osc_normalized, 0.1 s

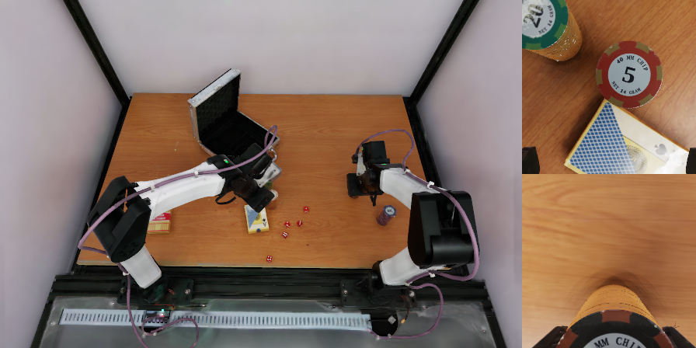R 320 -291 50, 38 1 -92, 5 -100 2, 39. L 259 22 110, 26 -29 -92, -73 -68 1, 67. Camera -175 4 934, 52 1 -85, 1 -100 -1

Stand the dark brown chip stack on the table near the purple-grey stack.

[0.001, -0.003, 0.003, 0.000, 0.004, 0.004, 1.00, 0.000, 0.000, 0.000, 0.007, 0.003, 0.004, -0.49]
